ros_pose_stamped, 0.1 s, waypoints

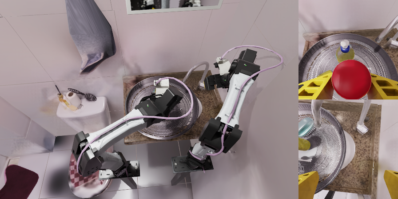R 300 -321 299, 52 7 -85, 12 -99 0, 87. L 264 -52 288, 83 -16 -53, -13 -99 8, 39. Camera -171 36 930, 54 -3 -84, -8 -100 -1
right_pose: {position: {x: 0.3002, y: -0.3207, z: 0.2993}, orientation: {x: -0.960, y: -0.057, z: -0.272, w: 0.018}}
right_gripper: {position: 0.0873}
left_pose: {position: {x: 0.2645, y: -0.0524, z: 0.2882}, orientation: {x: 0.875, y: -0.039, z: 0.478, w: 0.067}}
left_gripper: {position: 0.0390}

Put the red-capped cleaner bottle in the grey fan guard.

right_pose: {position: {x: 0.3009, y: -0.3202, z: 0.2992}, orientation: {x: -0.961, y: -0.057, z: -0.270, w: 0.022}}
right_gripper: {position: 0.0884}
left_pose: {position: {x: 0.2720, y: -0.0831, z: 0.2682}, orientation: {x: 0.880, y: -0.033, z: 0.472, w: 0.047}}
left_gripper: {position: 0.0325}
